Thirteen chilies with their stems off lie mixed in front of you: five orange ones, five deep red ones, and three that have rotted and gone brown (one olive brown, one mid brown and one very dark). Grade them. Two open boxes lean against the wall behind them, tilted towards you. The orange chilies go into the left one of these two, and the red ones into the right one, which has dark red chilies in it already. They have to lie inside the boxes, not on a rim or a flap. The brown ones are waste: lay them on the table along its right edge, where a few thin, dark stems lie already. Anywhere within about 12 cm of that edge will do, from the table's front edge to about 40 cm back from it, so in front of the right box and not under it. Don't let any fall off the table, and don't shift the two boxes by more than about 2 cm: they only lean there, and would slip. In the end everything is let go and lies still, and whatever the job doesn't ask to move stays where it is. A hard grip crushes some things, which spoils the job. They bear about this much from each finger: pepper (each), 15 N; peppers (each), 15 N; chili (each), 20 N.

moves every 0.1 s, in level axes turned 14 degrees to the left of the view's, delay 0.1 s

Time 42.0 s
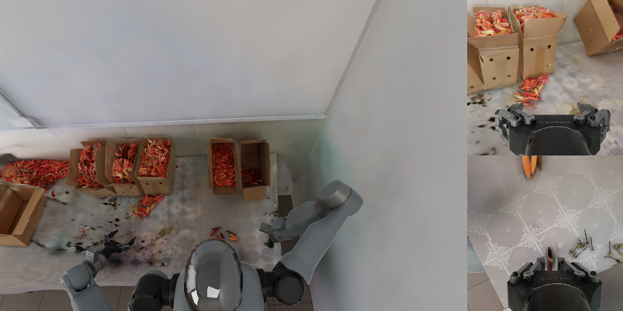C561 R579681276487599503555505583020e621531266 L406646324541560568586499449102e403618191

R433473532501474501500
R432482532501468500500
R432489532500464500500e431489545
R432493535501463500500e432494538
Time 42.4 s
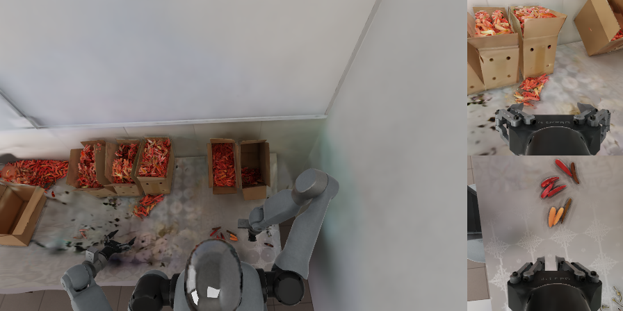C561 R553672289487599497519506598020e602525281 L406646324541560568586499449102e403618191

R433498536502464500500
R432501535501465501500
R434505534501469501500e458525523
R437508536502474501500e483547521
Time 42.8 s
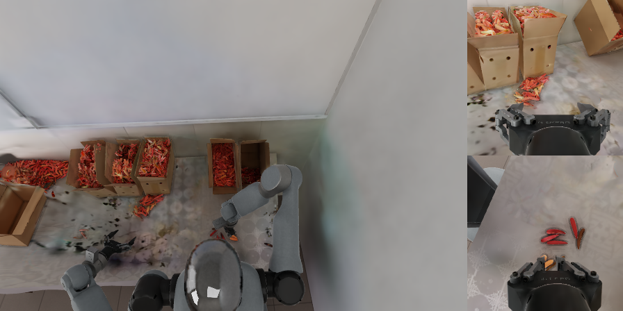C561 R524671304490599491466505594020e576526293 L406646324541560568586499449102e403618191

R451509525500486502500
R466508517500494502500
R486505509501497500500e503521504
R495502503e504511501
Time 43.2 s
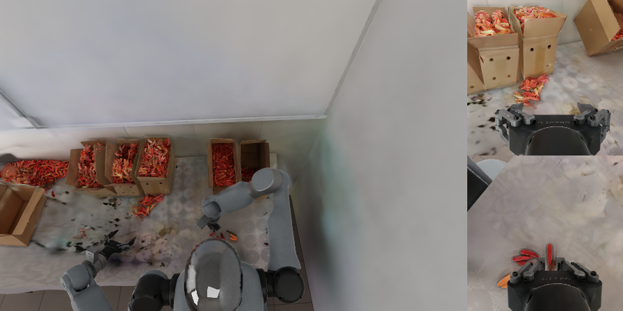C561 R505674313491599490447504585020e572540299 L406646324541560568586499449102e403618191

hold
R502499502
R502499502
hold
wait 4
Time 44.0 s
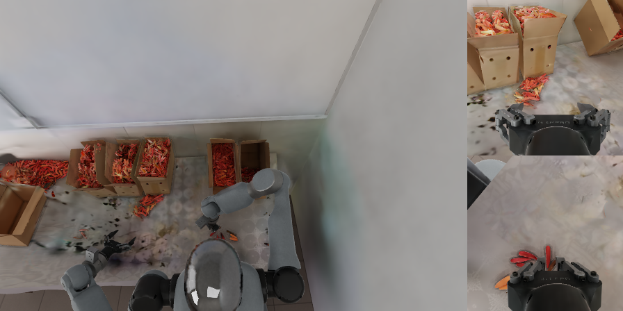C561 R505674313491599490447504585020e573543299 L406646324541560568586499449102e403618191

R500510499
R500521497
R500528496499499500500e504532504
R499529496e506535503
R498521497
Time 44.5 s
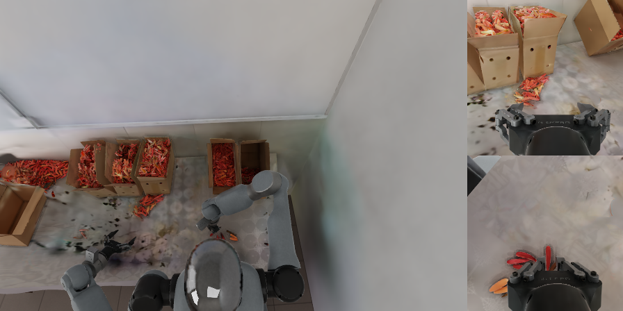C561 R505682313491599490446504584020e573549300 L406646324541560568586499449102e403618191

R499513498
R499506500500500500489
R499503498500500500489
R499501498500500500492e503504500
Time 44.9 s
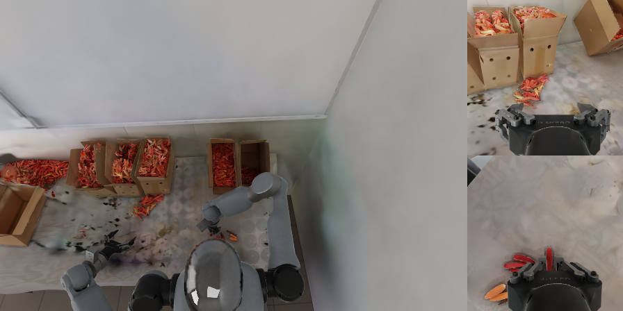C561 R505687313491599489447504585013e574555301 L406646324541560568586499449102e403618191

R499501498e503504499
R498501497
R499501498
R499501498
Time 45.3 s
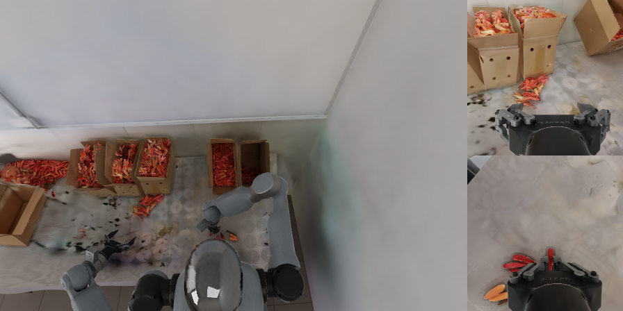C561 R505687313491599490447504585008e575554300 L406646324541560568586499449102e403618191

R501493501
R503486504
R516470510500501500500
R529458512501503500500e536472487
R531463512502504500500e538477485
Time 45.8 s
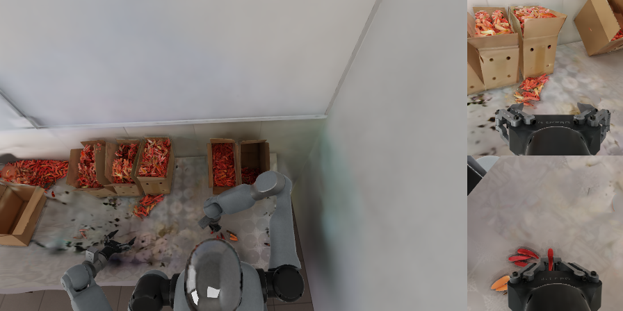C561 R510679315491599489448505585008e578550299 L406646324541560568586499449102e403618191

R526474506502504500500
R515488502
R505495501
hold
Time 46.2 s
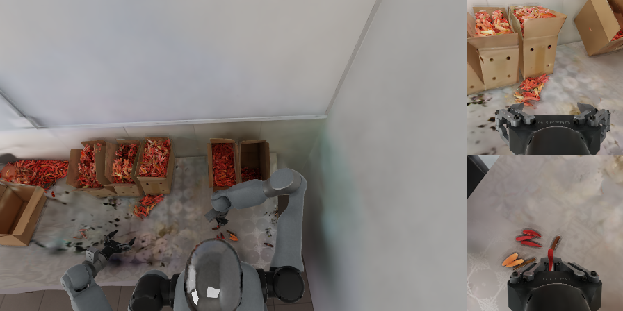C561 R518670317491599491451503587008e589543295 L406646324541560568586499449102e403618191

hold
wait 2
R512492502501502500500
R523485505502504499500
R544474510505508498500
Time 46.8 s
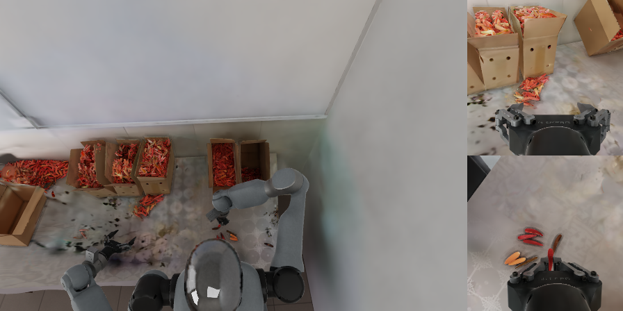C561 R521668317491599492453503588008e592541292 L406646324541560568586499449102e403618191

R558467511507511498500
R565465517509513499500
R564466519510513499500e536464456
R562467525510513499500e527466458
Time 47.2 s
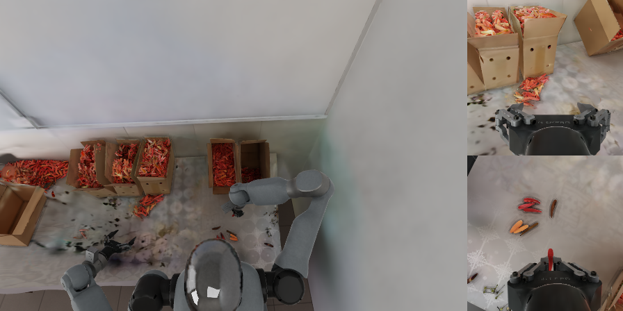C561 R548653323493600506470492595008e609529277 L406646324541560568586499449102e403618191

R561468530510512499500
R557471541510511499500
R552473549511510499500
R544482561511508499500
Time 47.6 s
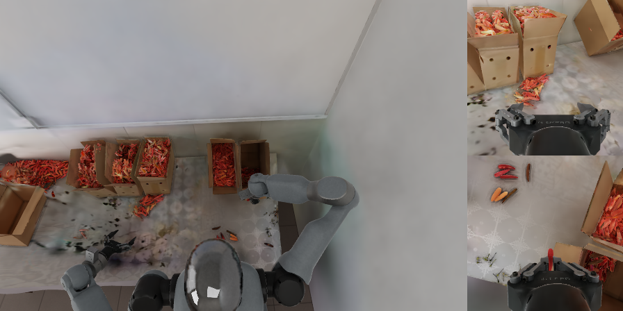C561 R569642334496598519483481597008e617522265 L406646324541560568586499449102e403618191

R537491567510505499500e493502510
R525511569508503498500e483512528
R516526568507502498500
R508543554504501499500
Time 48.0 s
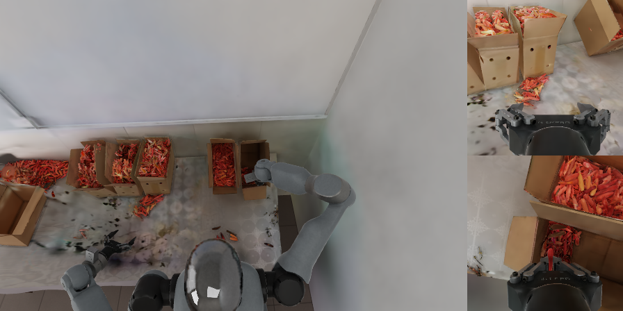C561 R581641360499595532488468594008e615525270 L406646324541560568586499449102e403618191

R506551544
R504542526
R504529515
R502512509502500499510
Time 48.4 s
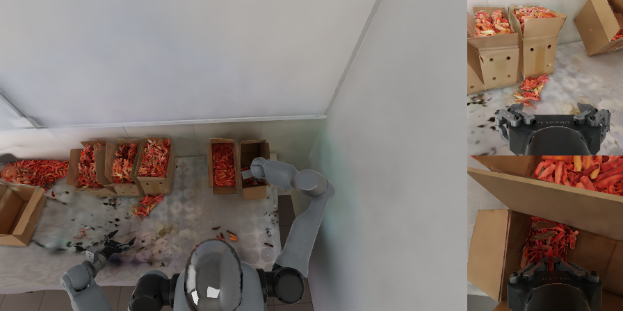C561 R583658374500594534489467594008e608537282 L406646324541560568586499449102e403618191

R500505504501500500510
R499501501500500500508
hold
hold
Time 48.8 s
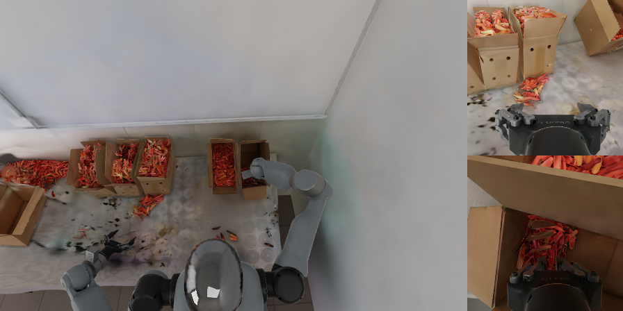C561 R583660376500594535488465593018e607540283 L406646324541560568586499449102e403618191

hold
hold
R499488494
R498475488
R497456473
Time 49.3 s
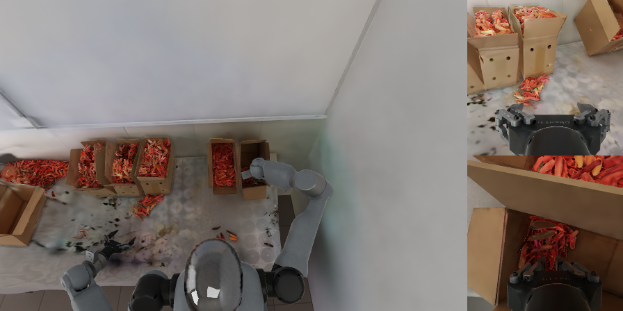C561 R583656374501594535488466593018e609535279 L406646324541560568586499449102e403618191

R496445460
R491446448497499502500
R486453441495499502500
R478468436494500503500
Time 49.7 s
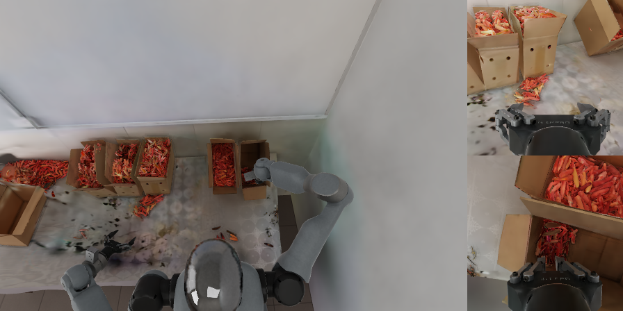C561 R581638358500595532489468594018e615523268 L406646324541560568586499449102e403618191

R469479433493500504500
R457499438491500504500
R448511446491500504500e486490510
R442525456490501504500e475497529
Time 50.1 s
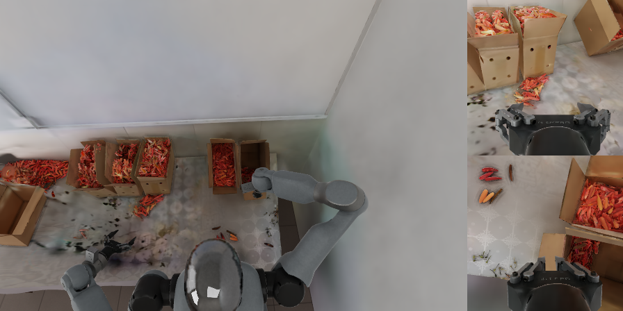C561 R568633333495598521493478597018e618517260 L406646324541560568586499449102e403618191

R442532465490501503500
R439538475491501503500
R438541480491501503500e460524550
R438543487491502503500e452525549
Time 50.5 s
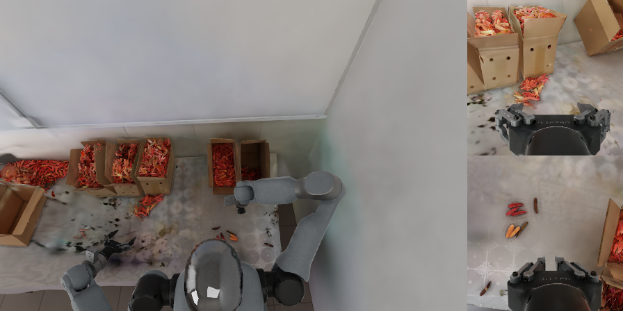C561 R544646320490599507497492600018e606522275 L406646324541560568586499449102e403618191

R441544493493502503500
R445547496494501502500
R448548497495501502500e448536534
R464537499e457522522
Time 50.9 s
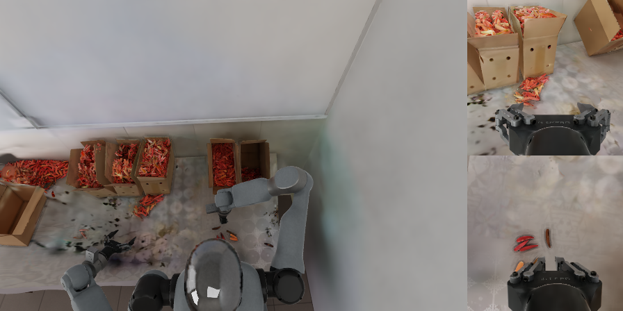C561 R520665317486599497500503600018e589535292 L406646324541560568586499449102e403618191

R484527500
R495514501
R498505499
hold
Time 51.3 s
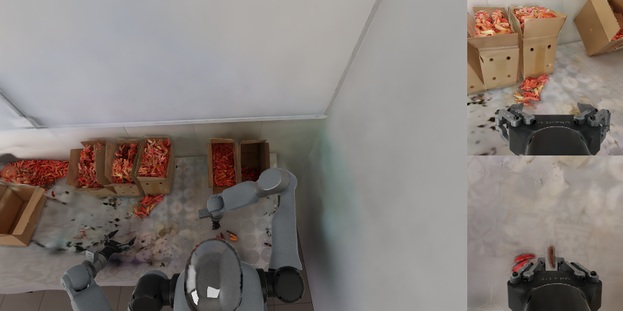C561 R513674316486599496500504600018e579541298 L406646324541560568586499449102e403618191

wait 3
R501510503500499500500
R501520504500497500500
R501527501499497499500
R500528500
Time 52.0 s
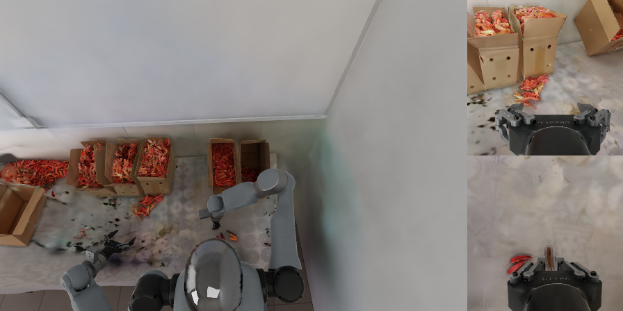C561 R513679318486599496498504600018e577544299 L406646324541560568586499449102e403618191

R500521500
R501513500
R501505501501499500489
R500502500501499500489
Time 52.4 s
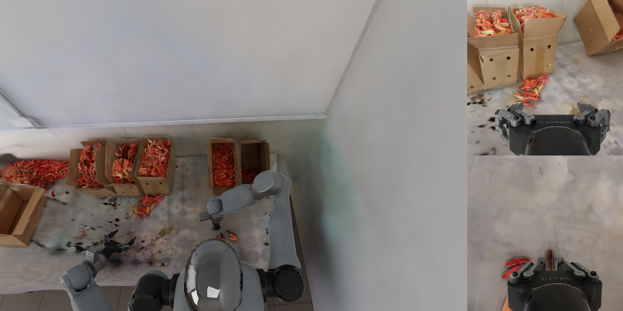C561 R513686318487599495497504600016e575549300 L406646324541560568586499449102e403618191

R500501500500500500493
hold
hold
hold
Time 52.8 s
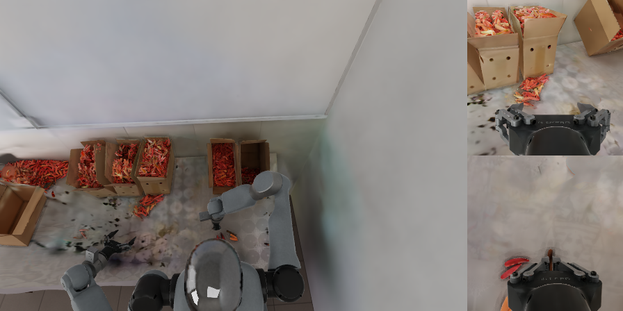C561 R513687318487599496497504600006e575549300 L406646324541560568586499449102e403618191

hold
R501494499
R501488499
R508477493
R515469487
R518475486
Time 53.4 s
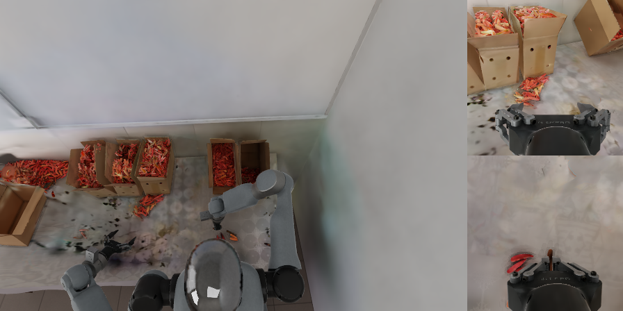C561 R516679315487599495497504600006e578544298 L406646324541560568586499449102e403618191

R517483486
R510492491e504485495
R504497497e497491499
hold
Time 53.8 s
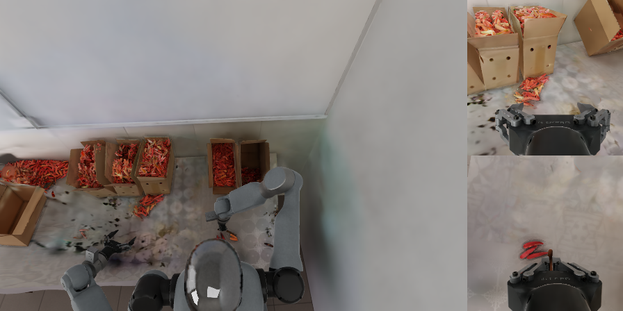C561 R520675311486599495497504600006e583538296 L406646324541560568586499449102e403618191

hold
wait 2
R510496492
R520493484
R538492468
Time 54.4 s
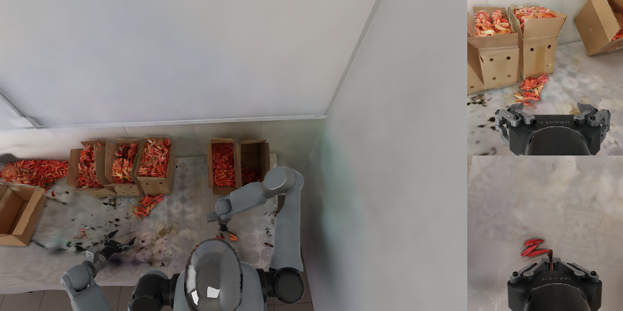C561 R524674308487599496497504600006e586535293 L406646324541560568586499449102e403618191

R551493457e534476477
R558497449e534476474
R559500449
R558505448
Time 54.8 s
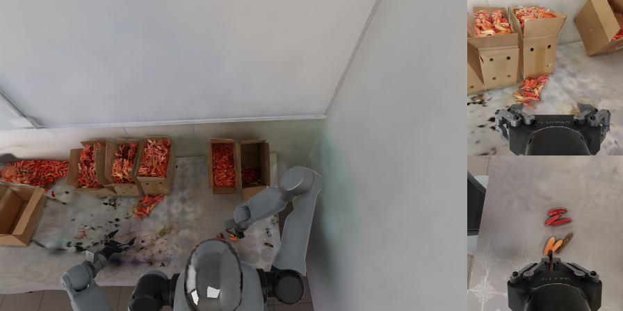C561 R546672291486599496496503600006e599528284 L406646324541560568586499449102e403618191

R557508448
R554513451e526497477
R551516454e523502480
R541521464
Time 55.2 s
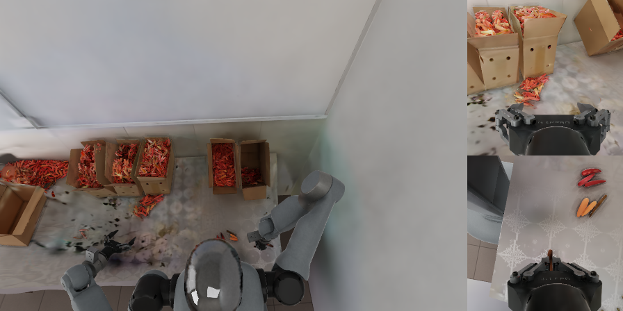C561 R565677275486599496496503600006e610527276 L406646324541560568586499449102e403618191

R530525473
R516522486
R508517494
R502510500500500500511
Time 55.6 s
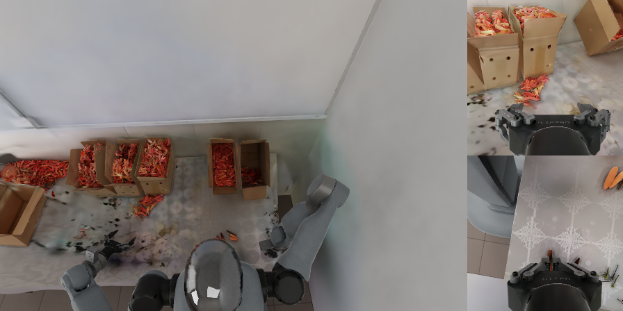C561 R576685266487599495497504600006e615532273 L406646324541560568586499449102e403618191

R500505500500500500511
R499501501501499500507
hold
hold
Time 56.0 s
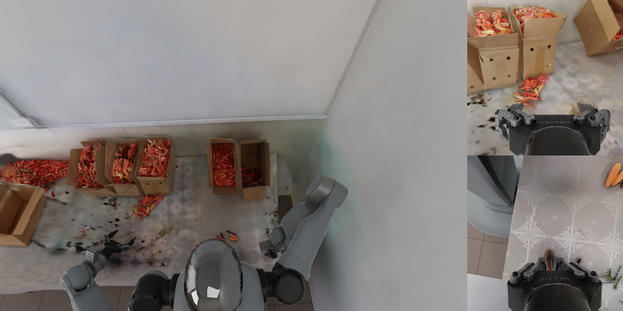C561 R576687266487599496496504600016e615534274 L406646324541560568586499449102e403618191

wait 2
R496489504
R492478507
R476469524500507498500
R462465537499514497500
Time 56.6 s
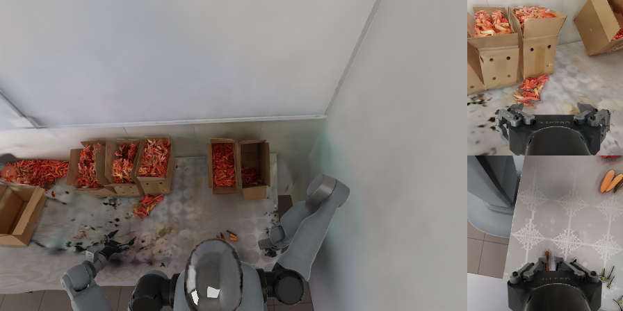C561 R574681268488599495499505600016e614530274 L406646324541560568586499449102e403618191

R448471548500518498500
R446481551500523498500
R445491554501524498500e467510532
R445496555501525498500e454508537
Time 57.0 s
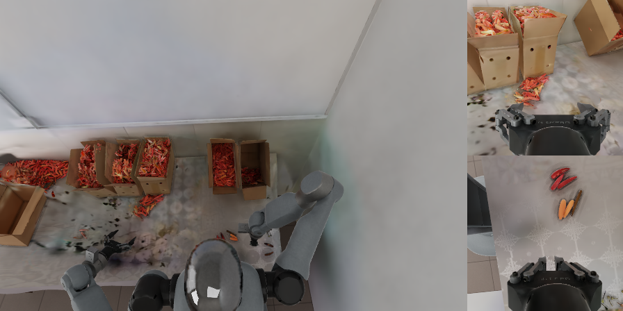C561 R555671283491600495531507595016e608529278 L406646324541560568586499449102e403618191

R449503553501521497500
R452509550501518497500
R465510536501512498500e460511523
R477509525502506499500e470505514
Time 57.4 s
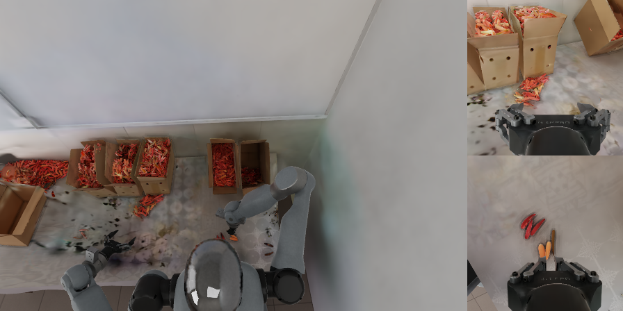C561 R535672300494600497558506581016e591534291 L406646324541560568586499449102e403618191

R491505513
R498502505
hold
hold
